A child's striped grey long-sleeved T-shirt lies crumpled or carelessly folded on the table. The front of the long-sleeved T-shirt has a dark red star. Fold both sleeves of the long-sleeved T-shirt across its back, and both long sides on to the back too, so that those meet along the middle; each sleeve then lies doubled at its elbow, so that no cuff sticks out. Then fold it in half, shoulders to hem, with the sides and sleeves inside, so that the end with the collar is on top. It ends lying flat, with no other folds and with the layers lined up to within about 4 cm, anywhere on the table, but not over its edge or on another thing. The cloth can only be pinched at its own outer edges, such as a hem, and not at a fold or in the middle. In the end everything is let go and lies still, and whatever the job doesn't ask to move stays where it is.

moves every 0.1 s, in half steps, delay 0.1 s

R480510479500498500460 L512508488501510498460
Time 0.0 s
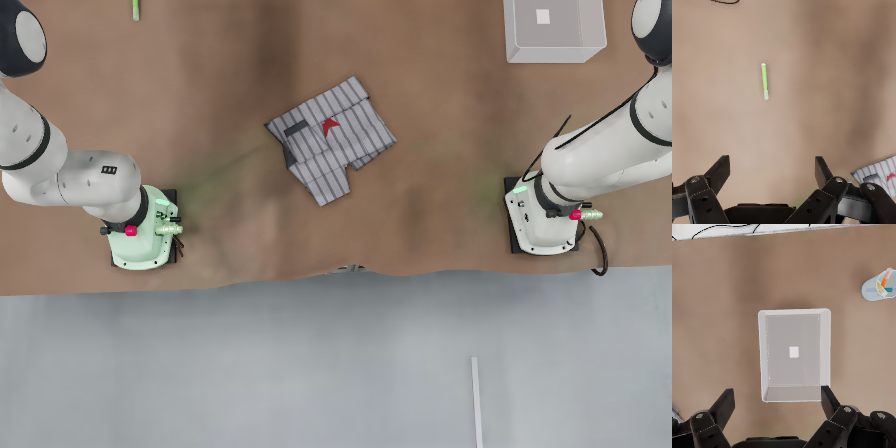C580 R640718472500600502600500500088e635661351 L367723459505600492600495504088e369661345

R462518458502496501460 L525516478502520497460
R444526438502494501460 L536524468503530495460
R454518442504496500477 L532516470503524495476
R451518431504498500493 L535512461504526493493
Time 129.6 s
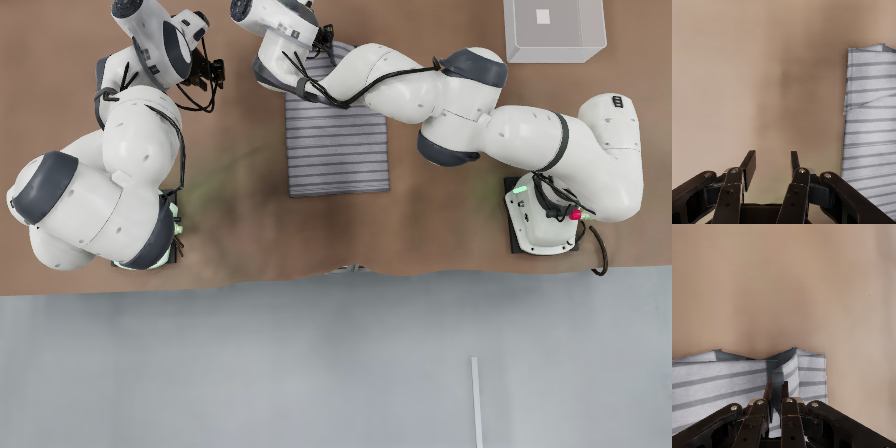C580 R495806425548585524587450504011e558718341 L422796393520598501598480504040e416676286

R489538495493502500490
R488538497495502501490
R488538497495500501490
R491534499
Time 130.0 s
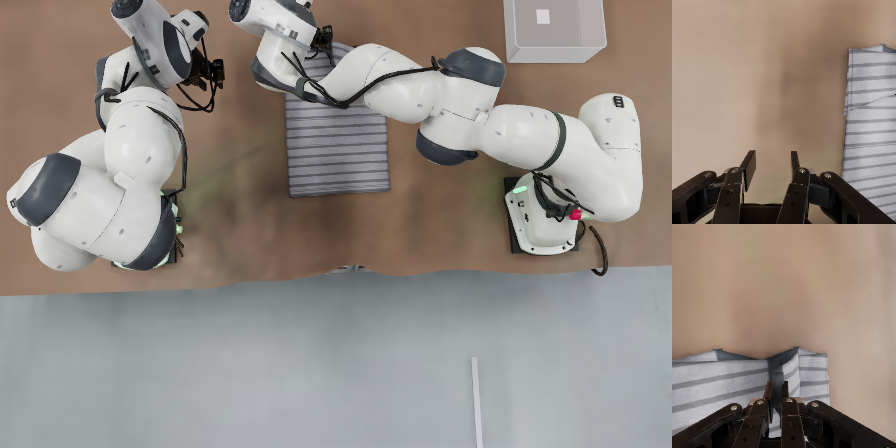C580 R495808424548585522587450504011e557720343 L422796393520598501598480504040e416677285

R491522499
R494508499
R495498497
R498492496
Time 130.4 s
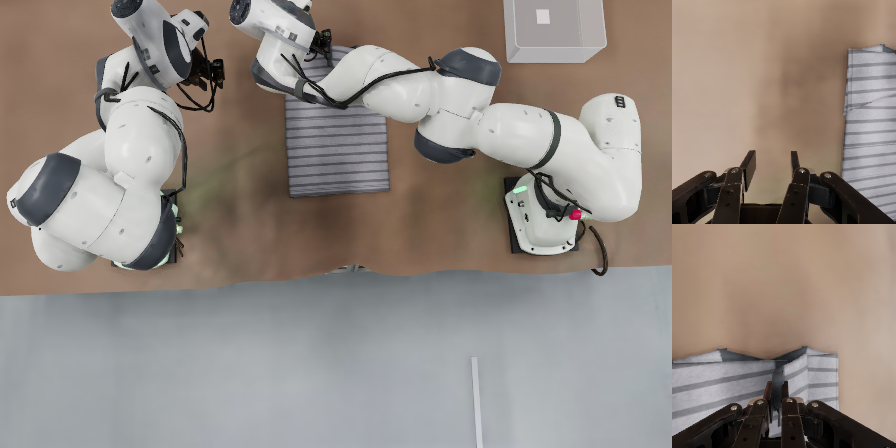C580 R494811425548585522586450504011e557723344 L422796393520598501598480504040e416677286

R499492497
R503496499
R504496500
R504498500
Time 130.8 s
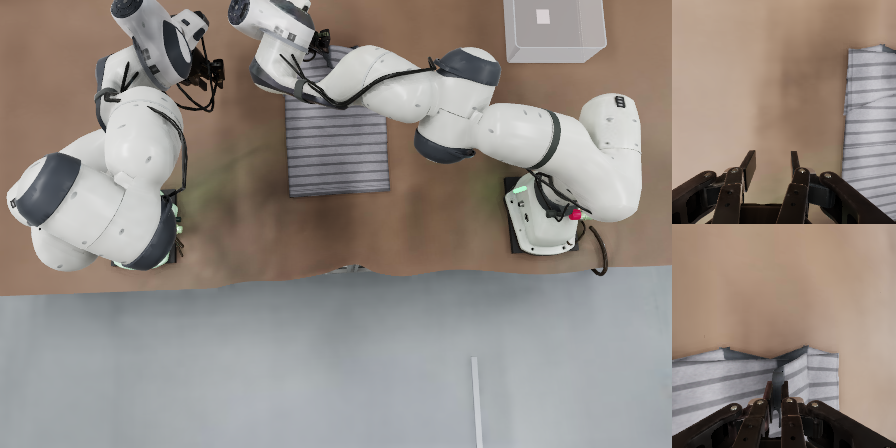C580 R493811425548585522587450504011e557723344 L422796393520598501598480504040e416677286

R504498498
R504498498
R504498498
R504498498
R504498498
R504498498
R504500498
R504500498
R502500497
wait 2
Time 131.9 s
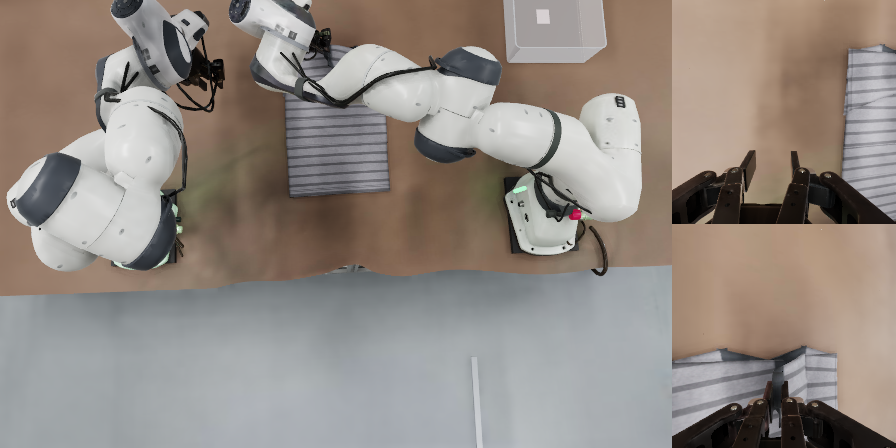C580 R494810425548585521587450504011e557723344 L422796393520598501598480504040e416677286

hold
hold
hold
hold
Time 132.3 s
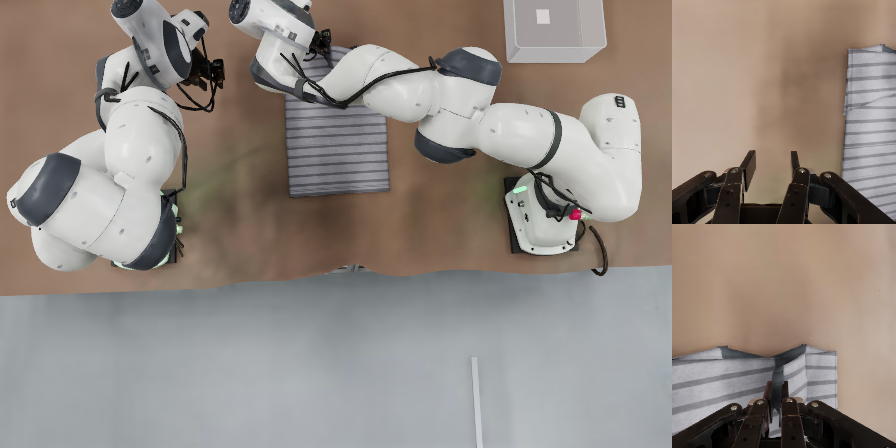C580 R494810424548585521587450504011e557722344 L422796393520598501598480504040e416677286

hold
R500500504
R500500504500500500529
R500500504500500500529
R500500504500500500529
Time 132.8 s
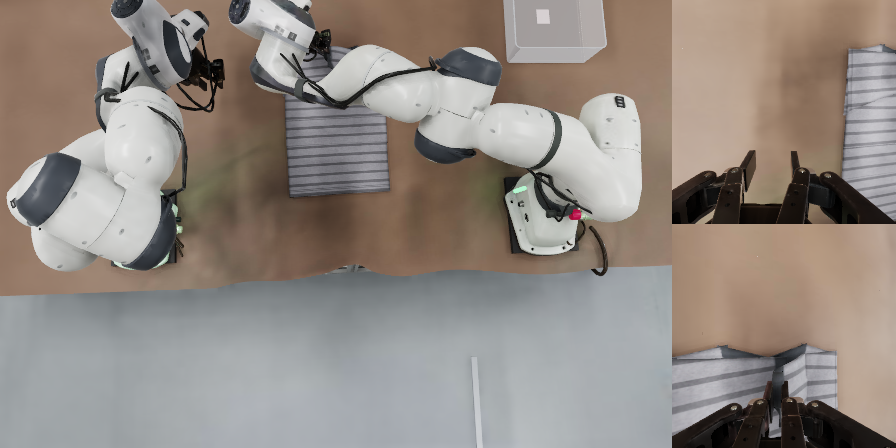C580 R494811424548585521587450504024e557722344 L422796393520598501598480504040e416677286

R500500504500500500517
hold
hold
hold
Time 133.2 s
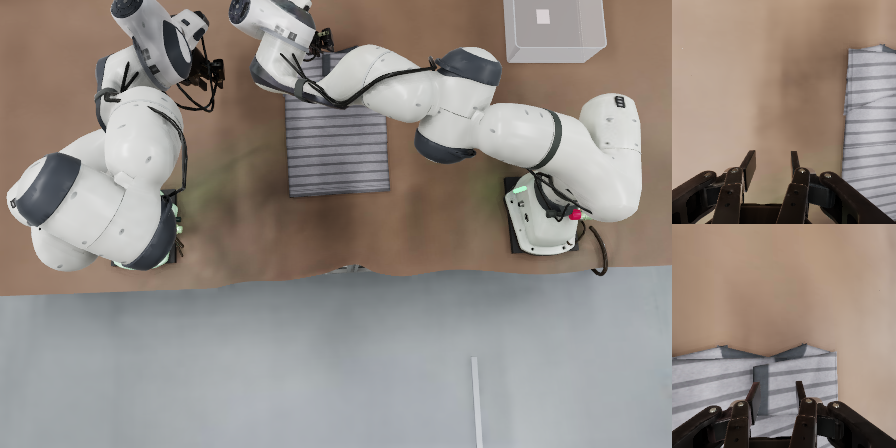C580 R494811424548585521587450504040e557722344 L422796393520598501598480504040e416677286

hold
hold
hold
hold
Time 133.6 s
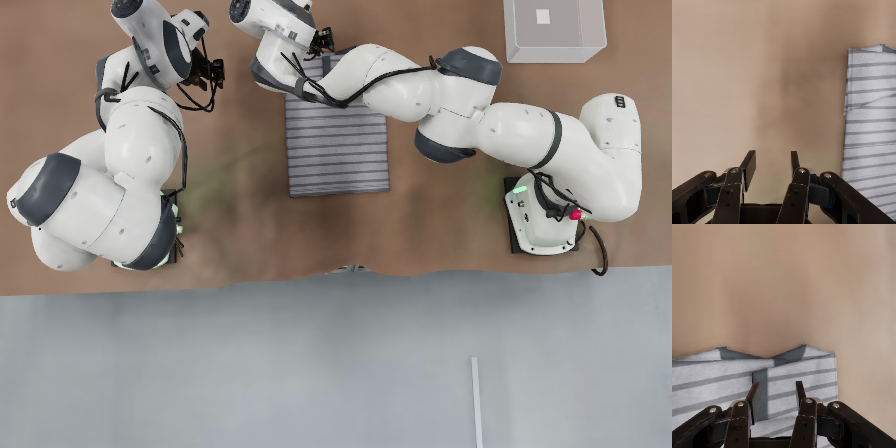C580 R494811424548585521587450504040e557722344 L422796393520598501598480504040e416677286

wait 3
R500472496499500513500
R502442492496500526500
R511440486494502525500
R548442466488504523500
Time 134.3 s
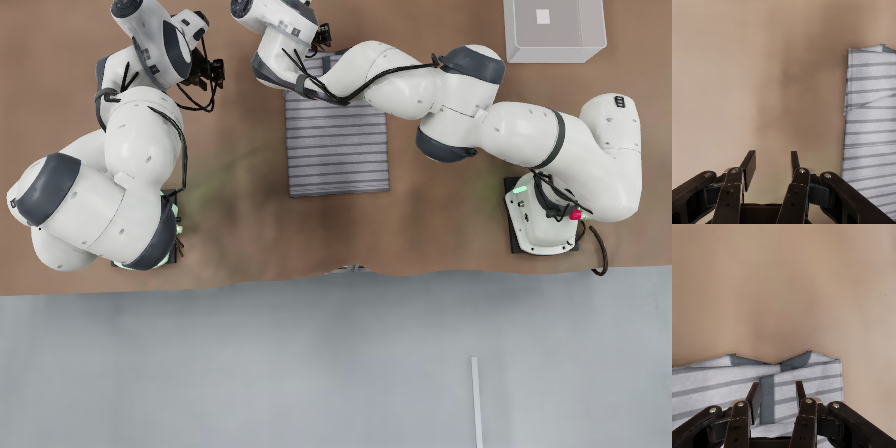C580 R491805427540589523591458505040e559716342 L422796393520598501598480504040e416677286

R577454451486504524500 Le513512494
R590468447487504522500 Le516516493
R608476441484504523500
R614478438482504522500 L496498502
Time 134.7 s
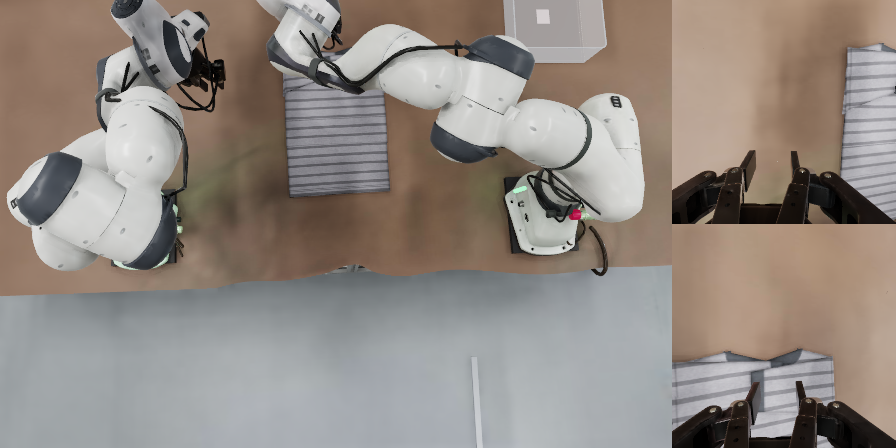C580 R499798425530593520595468505040e565698337 L423797392522598500598478505040e417677286

R617478438481504524500 L496498502
R590484444484504518500 L495498501
R588486443486502519500 L502500501e521528480
R587488445488502521500 L506502501e524530480
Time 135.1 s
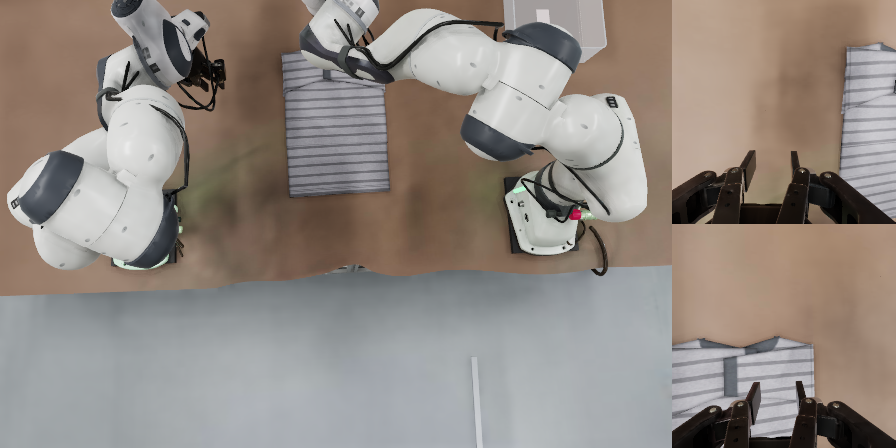C580 R511795421523596514597476505040e574684333 L424797392522598500597478505040e417677286

R598486447488502523500 L511504502503500507500
R577490453489502519500 L505502503503500507500
R582494449489500519500 L520508502502498508500
R586498451490500520500 L535512500501496510500
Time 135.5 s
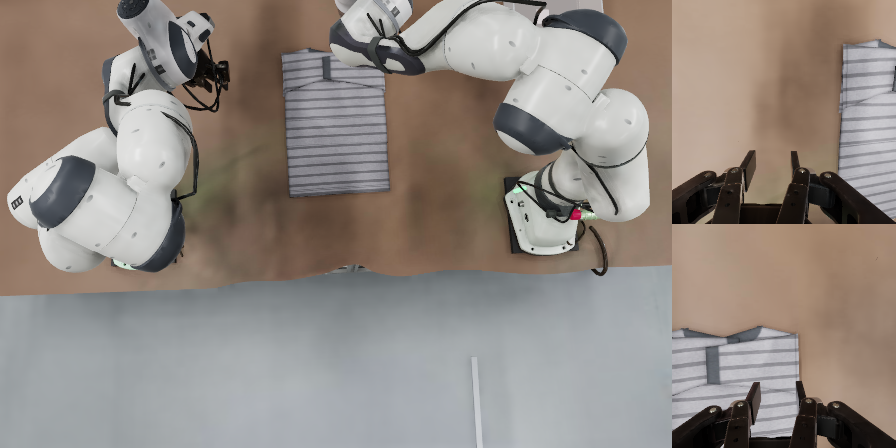C580 R522793417514599509599486504040e586673332 L426798392521598500598479503040e420680285

R597502451492498521500 L551518501500496512500
R578500456493498515500 L540514503501494510500
R582500454493496515500 L544516505503494511500
R583500452494496517500 L547518507504494512500
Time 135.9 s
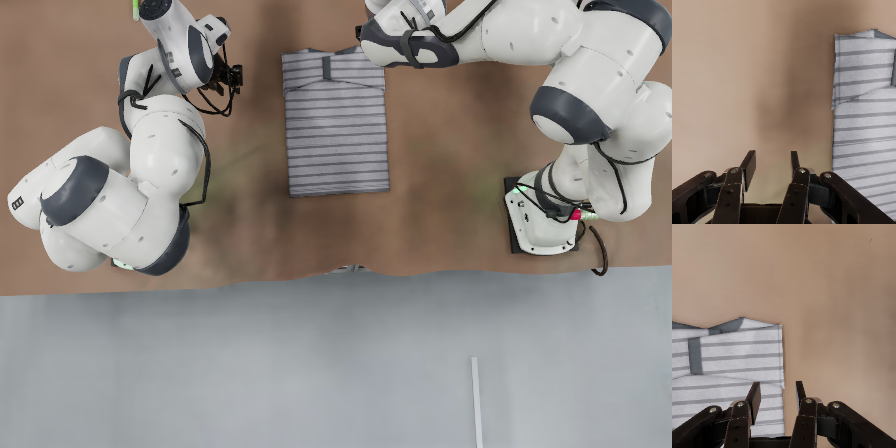C580 R532794415507600506600493503040e596666333 L433800391518598498598482502040e421682285

R593502454496496519500 L559522507505494515500
R575502457495496516500 L545516511506492513500
R575502450491498518500 L548516510506492513500
R574502447492498521500 L549518511506492513500
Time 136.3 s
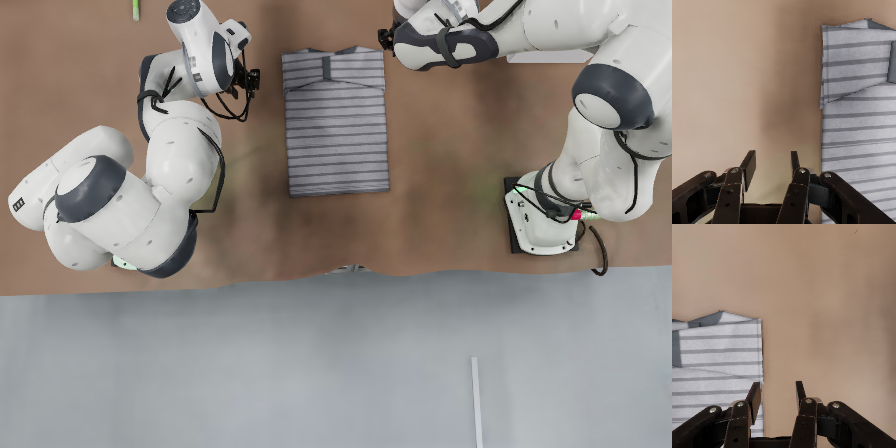C580 R546794412501600505600499505040e612661336 L443804390513599497599487502040e425685285

R585504449494500522500 L559522510506494513500
R565502455493502519500 L544516513507494511500
R566500453491502523500 L547516515506494513500
R569498455493502524500 L550518514508494514500
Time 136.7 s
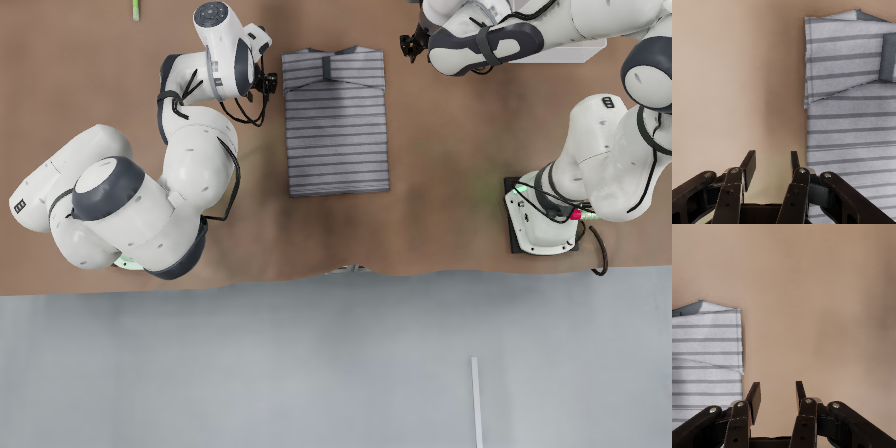C580 R557796408494600503600506506040e628658340 L452807389510599497599490503040e428688285

R581500455493502524500 L561522511507494516500
R562498460495502520500 L545516511506496513500e520524502
R559496456494500522500 L545522511507496516500e525528506
R556496457495500523500 L540526510507496516500
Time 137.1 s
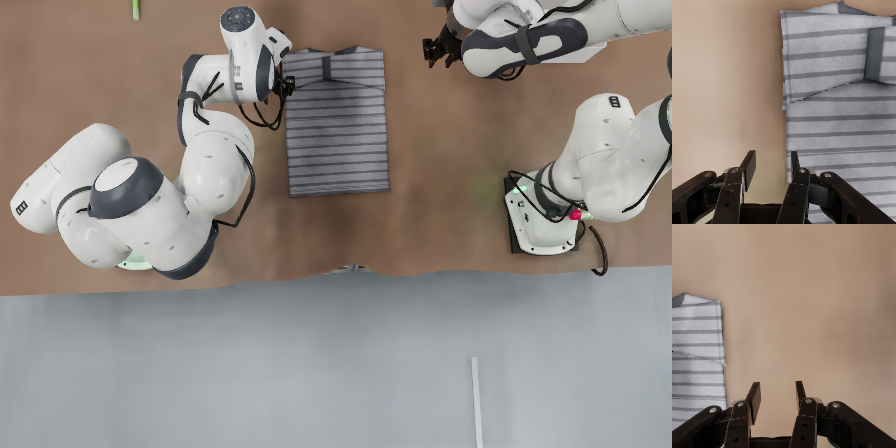C580 R568797405487599501599513504040e643658340 L461811389507600497600493503040e432692286

R546496462496498519500 L532520512505494515500
R531496468498498515500 L519526514506496513500
R517494473499498513500 L507532516507496511500
R505494480499496509500 L499524513508496510500
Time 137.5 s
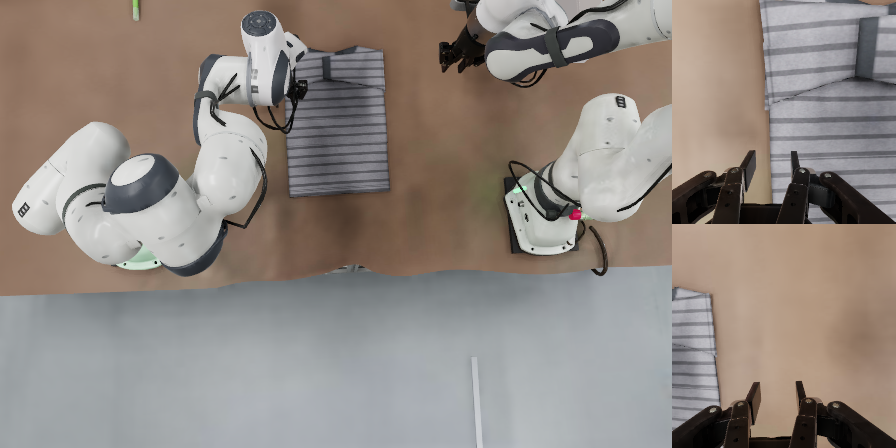C580 R575797402481598499598519503040e653659339 L467816389503600496600497503040e435695288

R502496485500496507500 L496524514508496507500
R501498487 L499522513509494505500
R501498487 L500524512509494505500
R501498487 L502516513508494502500
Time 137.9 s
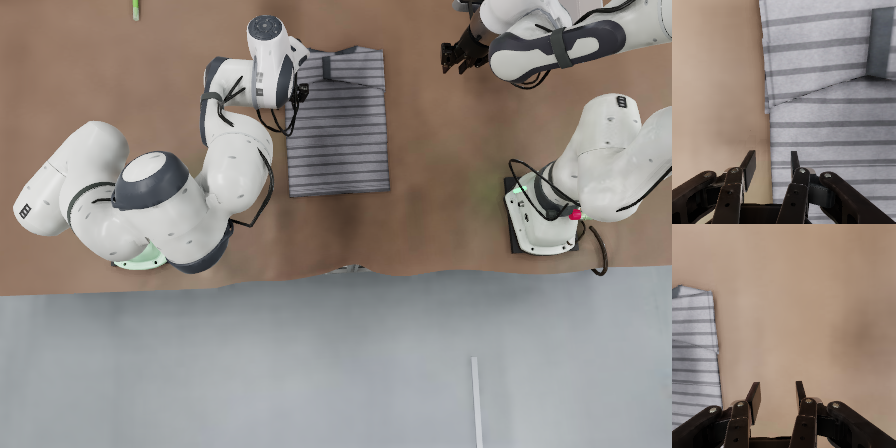C580 R575797401480598499598520504040e655660338 L466820389501600496600499503040e436697289

R501498487 L502514513508494502500
R502498489 L501512514508496502500
R502498492 L501514514508496502500
R500498496 L502516513508496502500
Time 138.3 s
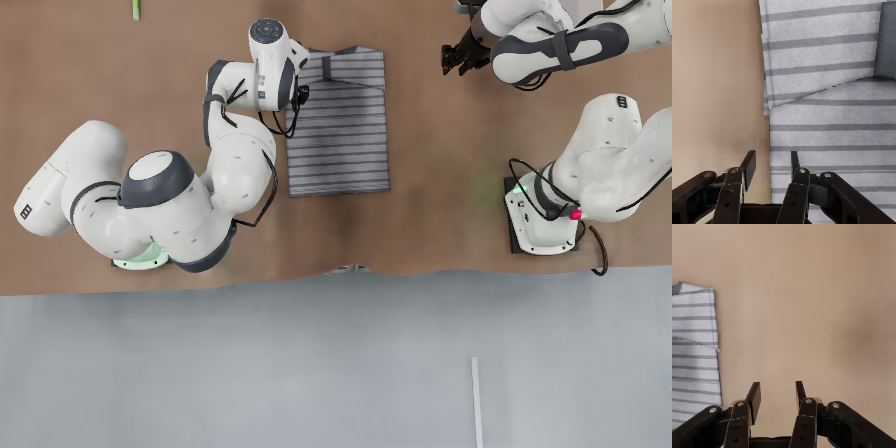C580 R575797400479598499598521505040e657660338 L466823389501600496600499503040e438699290

L502516513508496502500
L501512514508498502500
L501506514510498503500
R501502503 L501500514509498501500
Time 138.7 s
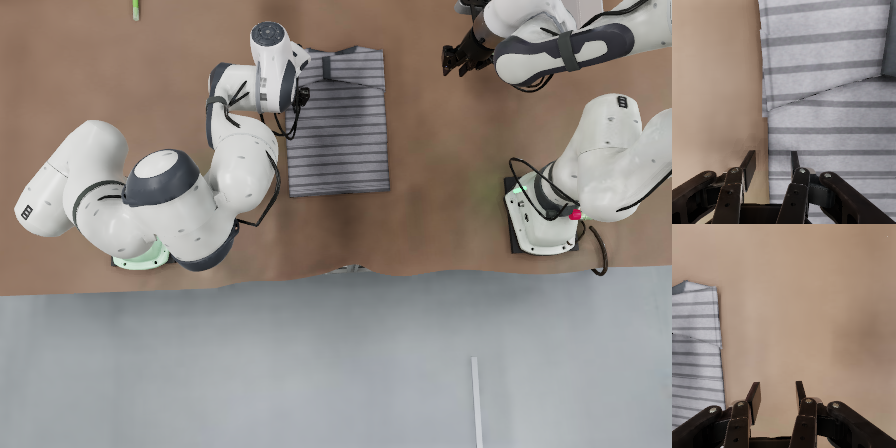C580 R575796399477597498597523505040e659661338 L466826389501600496600500504040e439700291

R501502503 L501498514509498501500e499500495
R501502503 L500496512508498502500
R501502503 L498496511508498502500
R501502503 L499496506506498501500
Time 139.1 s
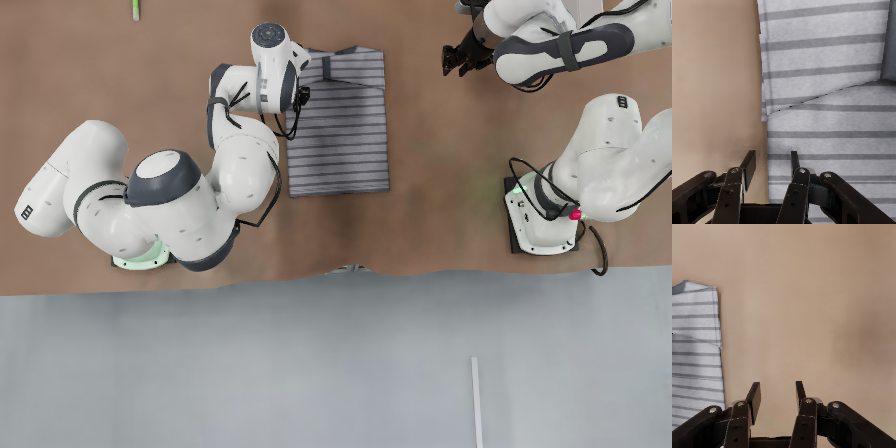C580 R575796400477597498597523505040e659661338 L466826390501600498600499504040e439700291

R501502503 L498496503
R501502503
R501502503 L498498496
R501502503 L499498495
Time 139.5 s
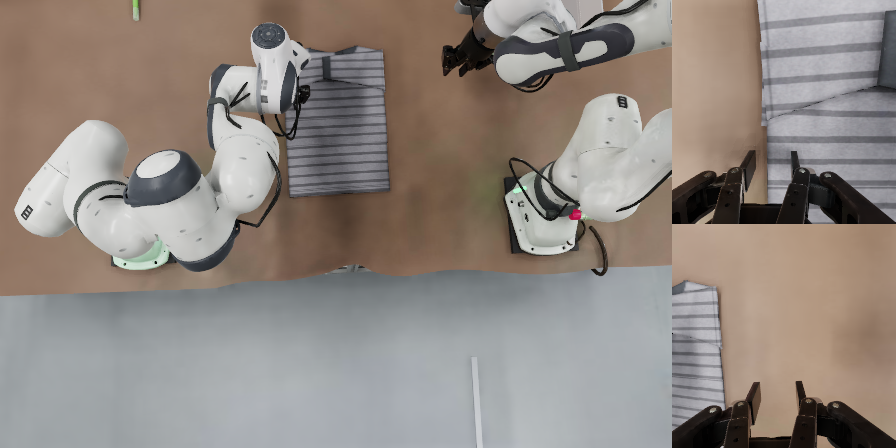C580 R575796400477597498597523505040e659661338 L466825391501600500600499505040e439700291

R501502503 L499498495
R501502503 L496498495
R501502503 L495498497
R501502503 L494498499
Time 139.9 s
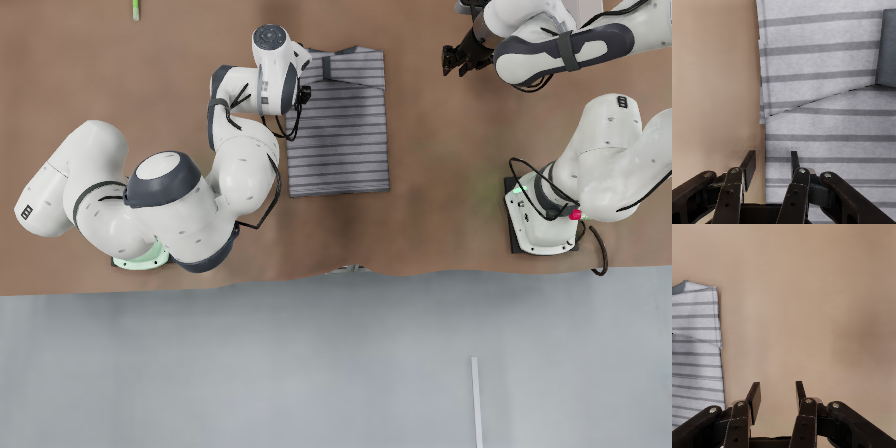C580 R575796399477597498597523505040e659661338 L467825390501600500600499505040e439700290

R501502503 L493498500
L493498500
L493498500
L496498500
R498498503
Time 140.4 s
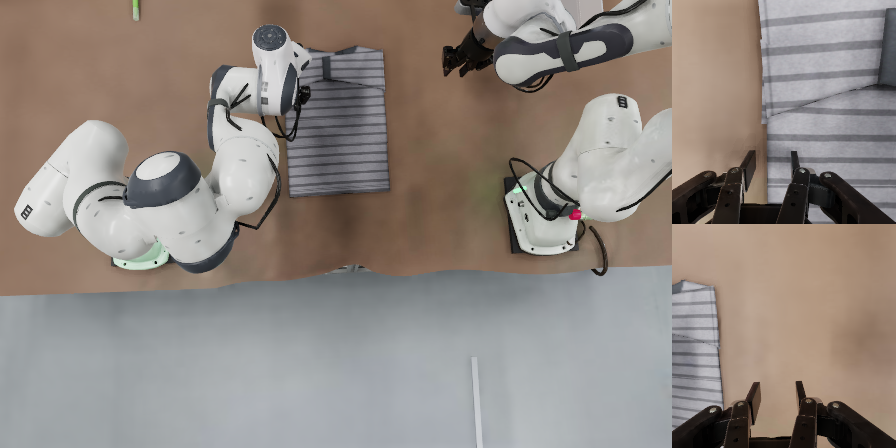C580 R575797400478598498597522505040e658661338 L466826390500600500600500505040e439700290

hold
hold
hold
hold
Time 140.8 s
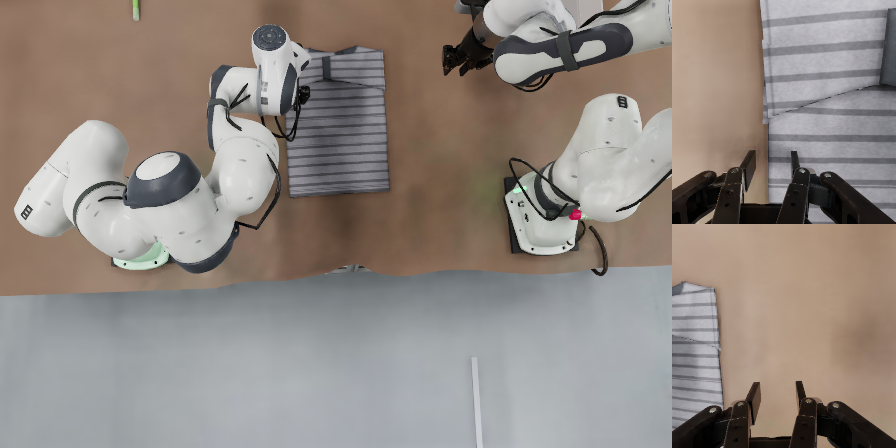C580 R575796400478598499597522505040e658661338 L466825390500600500600500505040e439700290

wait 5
L501500498500500500460
L501500498500500500460
L501502498500500500462
L498502499500500500479
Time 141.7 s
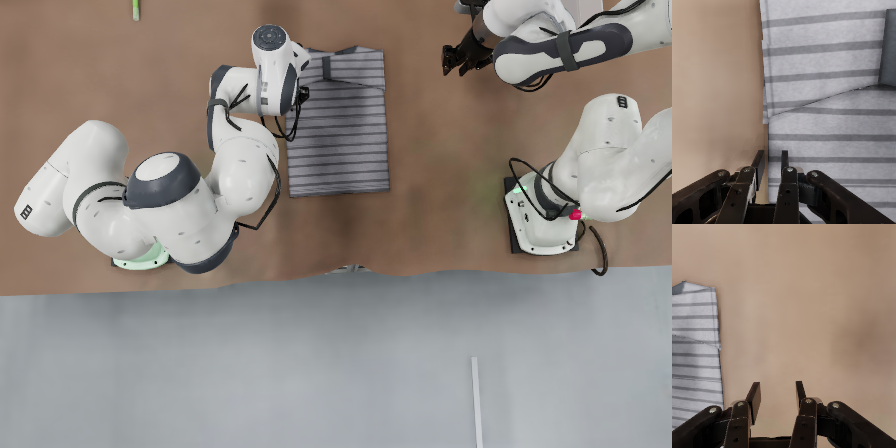C580 R575796400478598499597522505040e658660338 L466825390500600500600500505012e438700290

L498502499500500500489
L500502500500500500489
L503488499500500500489
L505472499
L510450499
L513432494
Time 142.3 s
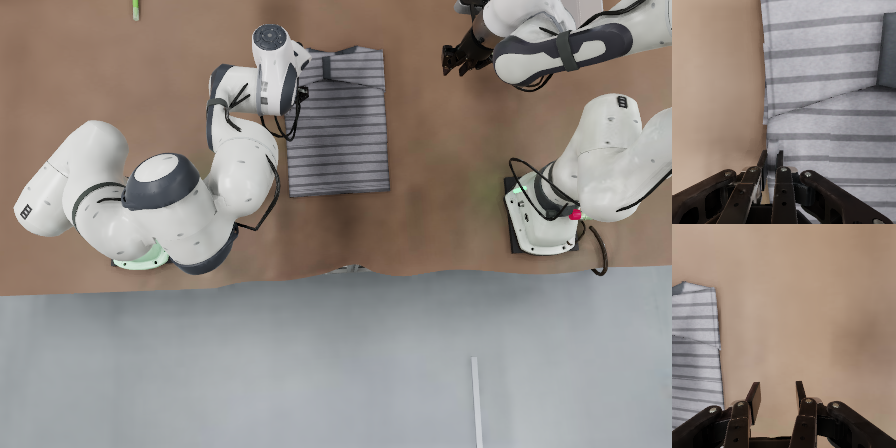C580 R575796400478598499597522505040e658660338 L466823391499600502600501504012e438700288

L525426489495500501490
L536426487493498503490
L552432487492498505490
L566438491491500506490e495476523
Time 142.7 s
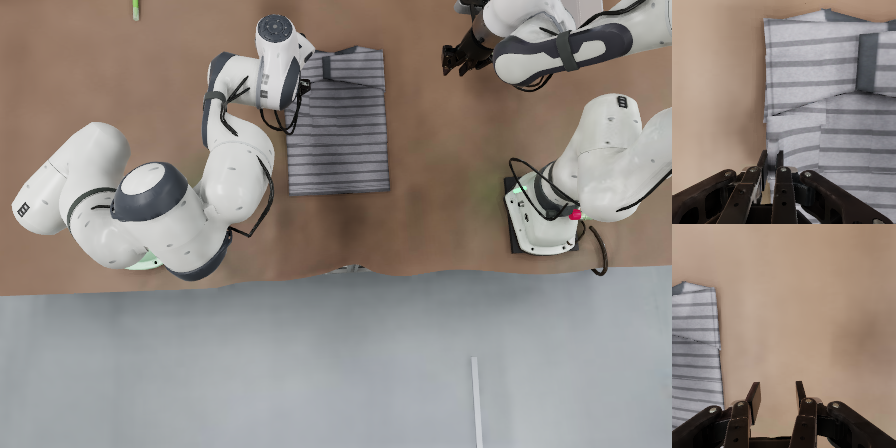C580 R575796400478598499597522505040e658660338 L468812391495600503600505505012e435698286

L580450495491500511490e509488536
L588458497491500515490
L595472501490500520490
L595486509492500525490
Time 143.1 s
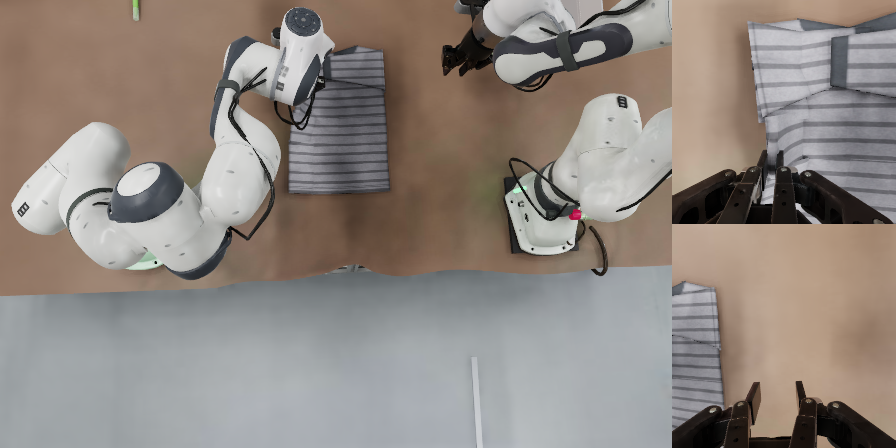C580 R575796400478598499597522505040e658660338 L477806390488599503599512505012e436698287

L587506515492498533490
L575524519494500534490
L561534523495500535490
L540536522498500527490
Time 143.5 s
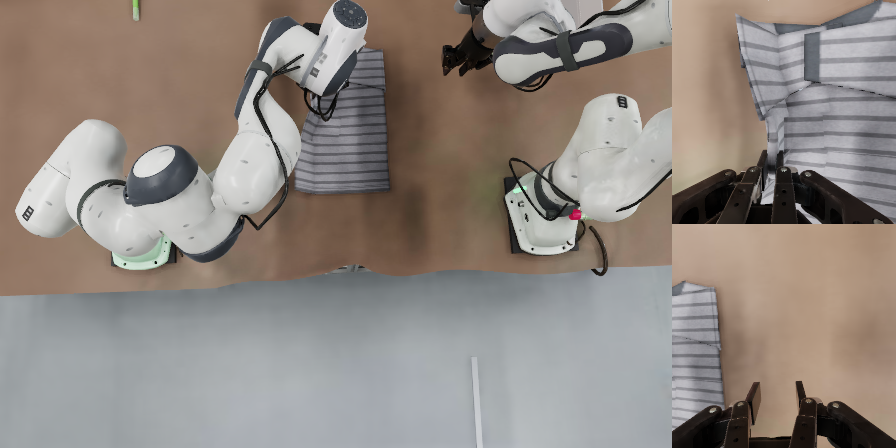C580 R575796400478598499597522505040e658660338 L489803389474597498596526505012e441702295

L531538519500502523490
L525536513499502521490
L523532509498502520490
L522530506496500519490
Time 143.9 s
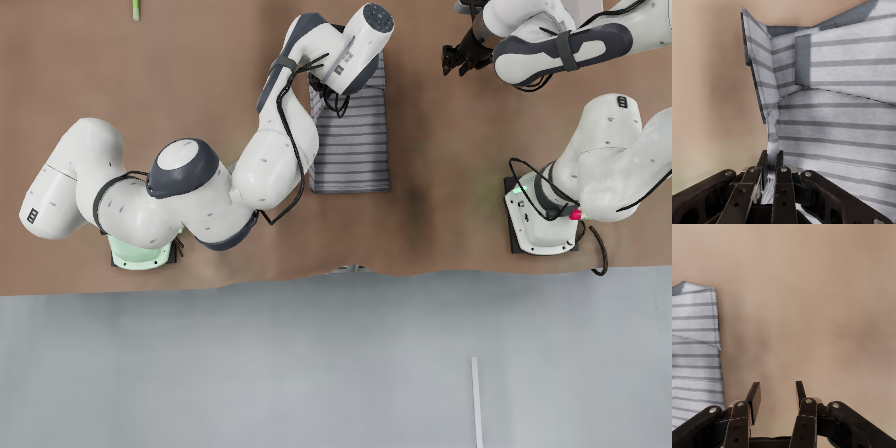C580 R575796400478598499597522505040e658660338 L493806390466594499594534505012e445708300

L521530508497500517490
L520530510495500516490
L520530510495500516490
L516528508496500514490
